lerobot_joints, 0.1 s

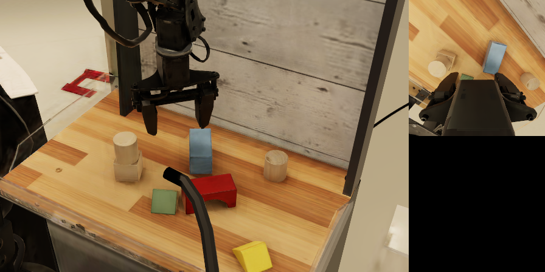R joints 6 8 24 1 56 -39, 300 34 84, 2 1 -100, 69 -72 1, 50. Camera -124 -241 456, 69 38 -62, 49 -87 0
{"j1.pos": 5.5, "j2.pos": 8.3, "j3.pos": 23.9, "j4.pos": 1.4, "j5.pos": 56.4, "j6.pos": -39.2, "grip.pos": 97}

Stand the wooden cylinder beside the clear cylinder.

{"j1.pos": 11.1, "j2.pos": 5.6, "j3.pos": 26.9, "j4.pos": 1.4, "j5.pos": 55.8, "j6.pos": -34.6, "grip.pos": 100}
